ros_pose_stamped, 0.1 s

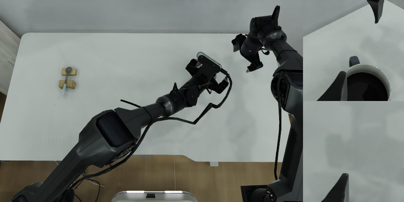R 507 -358 109, 6 -15 -99, -93 -37 0, 96. L 430 -210 171, 65 -60 -47, -67 -74 3, 99. Camera 78 16 853, 33 0 -94, -1 -100 0
right_pose: {position: {x: 0.5072, y: -0.3577, z: 0.1090}, orientation: {x: 0.824, y: -0.560, z: 0.068, w: 0.044}}
right_gripper: {position: 0.0962}
left_pose: {position: {x: 0.4301, y: -0.2104, z: 0.1709}, orientation: {x: 0.802, y: -0.299, z: 0.478, w: 0.197}}
left_gripper: {position: 0.0994}

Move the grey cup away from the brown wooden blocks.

right_pose: {position: {x: 0.5073, y: -0.3577, z: 0.1090}, orientation: {x: 0.824, y: -0.560, z: 0.068, w: 0.044}}
right_gripper: {position: 0.0963}
left_pose: {position: {x: 0.4354, y: -0.1939, z: 0.1439}, orientation: {x: 0.814, y: -0.291, z: 0.473, w: 0.173}}
left_gripper: {position: 0.0998}
